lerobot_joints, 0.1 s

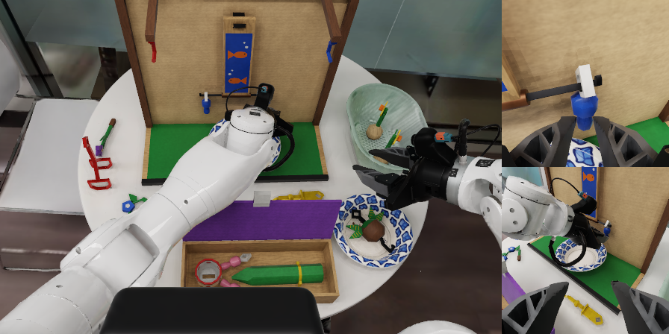R joints -135 -25 133 -122 56 30 34, 387 -267 253, 67 58 -47, 65 -76 0, 37. L joints 45 -97 -44 -52 -42 27 33, 637 -118 103, 83 -21 -51, -25 -97 -1, 14. Camera 3 -3 847, 53 -8 -84, -6 -100 6
{"right_j1.pos": -134.6, "right_j2.pos": -25.2, "right_j3.pos": 132.7, "right_j4.pos": -121.6, "right_j5.pos": 56.0, "right_j6.pos": 30.3, "right_j7.pos": 33.6, "right_grip.pos": 53, "left_j1.pos": 45.4, "left_j2.pos": -96.8, "left_j3.pos": -43.8, "left_j4.pos": -52.0, "left_j5.pos": -42.2, "left_j6.pos": 27.5, "left_j7.pos": 33.2, "left_grip.pos": 20}

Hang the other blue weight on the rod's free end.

{"right_j1.pos": -134.6, "right_j2.pos": -25.2, "right_j3.pos": 132.7, "right_j4.pos": -121.6, "right_j5.pos": 56.0, "right_j6.pos": 30.3, "right_j7.pos": 33.6, "right_grip.pos": 53, "left_j1.pos": 45.6, "left_j2.pos": -96.5, "left_j3.pos": -43.8, "left_j4.pos": -51.9, "left_j5.pos": -42.3, "left_j6.pos": 27.1, "left_j7.pos": 32.6, "left_grip.pos": 0}
